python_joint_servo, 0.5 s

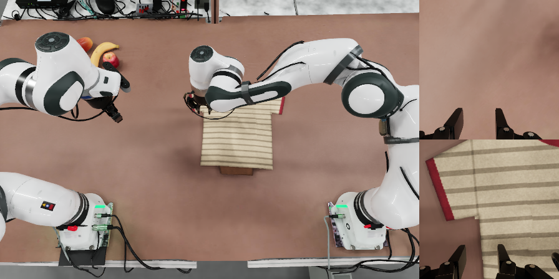R joints 20 53 45 -83 -39 121 78, 407 61 71, -3 1 -100, -6 -100 -1, 40. L joints -17 -40 -13 -156 -9 117 25, 295 362 260, 0 0 -100, -73 -68 0, 39. Camera -94 19 1036, 36 2 -93, 0 -100 -2
right.servo_j([0.357, 0.932, 0.791, -1.455, -0.685, 2.105, 1.364])
right.gripper.move(0.040)
left.servo_j([-0.289, -0.694, -0.230, -2.716, -0.153, 2.038, 0.439])
left.gripper.move(0.039)

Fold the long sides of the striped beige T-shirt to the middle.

right.servo_j([0.396, 1.020, 0.730, -1.430, -0.743, 2.171, 1.342])
left.gripper.move(0.040)
